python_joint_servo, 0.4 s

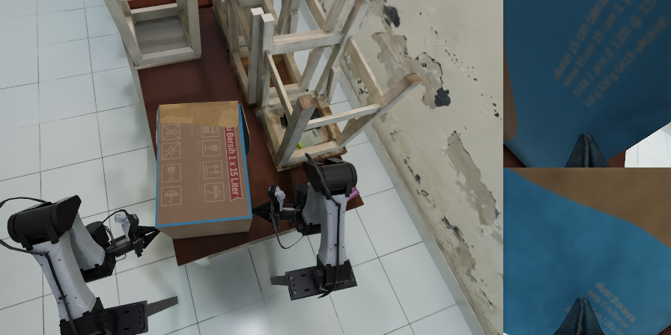R joints -2 142 22 74 -69 -12, 256 -160 134, 28 93 -26, 77 -37 -52, 0. L joints 6 144 20 75 69 14, 250 179 129, 33 -90 -27, -74 -43 52, 0. Camera 46 -36 1065, 37 -14 -92, -18 -98 7
right.servo_j([-0.029, 2.480, 0.390, 1.288, -1.201, -0.203])
right.gripper.move(0.000)
left.servo_j([0.106, 2.518, 0.351, 1.311, 1.205, 0.250])
left.gripper.move(0.000)

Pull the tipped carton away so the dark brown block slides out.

right.servo_j([0.026, 2.499, 0.462, 1.241, -1.254, -0.165])
left.servo_j([0.043, 2.522, 0.407, 1.344, 1.257, 0.153])
